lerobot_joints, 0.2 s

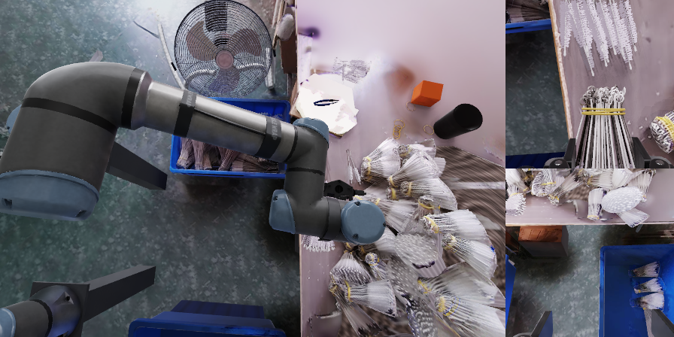R joints -71 -53 -112 -79 82 16, 371 -301 1079, 45 1 -89, 2 -100 0, 87. L joints -97 -135 -66 -69 90 -91, 741 27 728, 0 0 -100, 100 -10 0, 52. Camera 555 6 1493, -1 23 -97, 100 4 0
{"right_j1.pos": -71.1, "right_j2.pos": -53.5, "right_j3.pos": -112.1, "right_j4.pos": -78.5, "right_j5.pos": 82.3, "right_j6.pos": 15.9, "right_grip.pos": 99, "left_j1.pos": -96.6, "left_j2.pos": -134.8, "left_j3.pos": -66.5, "left_j4.pos": -69.2, "left_j5.pos": 89.8, "left_j6.pos": -91.5, "left_grip.pos": 60}

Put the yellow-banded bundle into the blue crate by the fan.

{"right_j1.pos": -71.1, "right_j2.pos": -53.5, "right_j3.pos": -112.1, "right_j4.pos": -78.5, "right_j5.pos": 82.3, "right_j6.pos": 15.9, "right_grip.pos": 100, "left_j1.pos": -96.6, "left_j2.pos": -134.4, "left_j3.pos": -66.5, "left_j4.pos": -69.4, "left_j5.pos": 89.8, "left_j6.pos": -91.5, "left_grip.pos": 14}
